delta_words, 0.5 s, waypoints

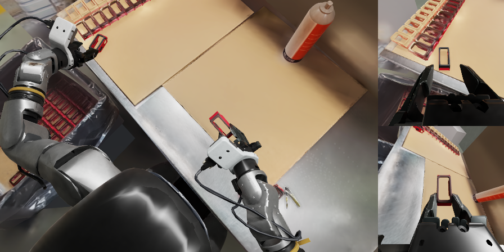R 89 586 147, -24 50 83, 68 -52 51, 27. L -284 641 401, 34 65 68, 90 -2 -44, 50. Camera 693, 0 96 26, 100 0 0

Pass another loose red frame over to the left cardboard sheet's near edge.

R right 2 down 2 near 1 tipaway 0 close 13 L right 111 up 14 near 5 tipaway 6 cw 25 tipleft 1 open 1
